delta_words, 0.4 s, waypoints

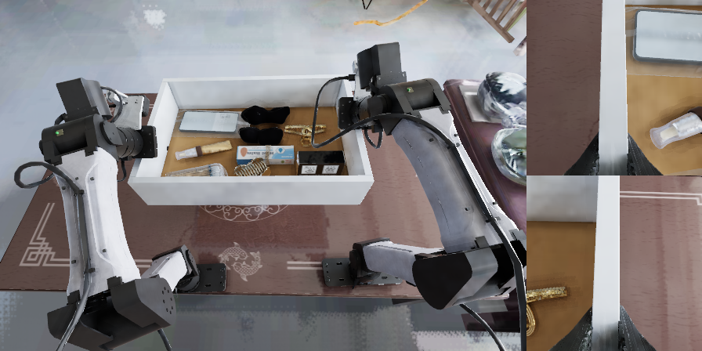R 199 481 438, 2 79 62, 100 -1 -2, 14. L -280 486 375, 2 79 61, 100 -1 -2, 14. Camera 746, -3 87 50, 100 3 0

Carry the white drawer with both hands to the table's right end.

R right 113 up 64 away 35 tipaway 11 ccw 2 tipright 2 close 14 L right 113 up 70 away 30 tipaway 10 ccw 1 tipright 2 close 14
